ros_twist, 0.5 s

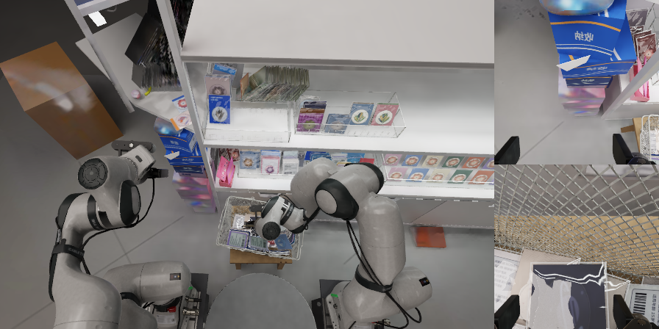R 339 15 45, 38 12 -92, 9 -99 -9, 89. L 350 405 535, 48 1 -88, -1 -100 -1, 89. Camera -84 42 1379, 49 3 -87, 5 -100 -1

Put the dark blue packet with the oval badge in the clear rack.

right_twist: {linear: {x: 0.000, y: 0.000, z: -0.001}, angular: {x: 0.00, y: 0.00, z: 0.00}}
right_gripper: {position: 0.089}
left_twist: {linear: {x: 0.000, y: 0.000, z: 0.000}, angular: {x: 0.00, y: 0.00, z: 0.00}}
left_gripper: {position: 0.089}
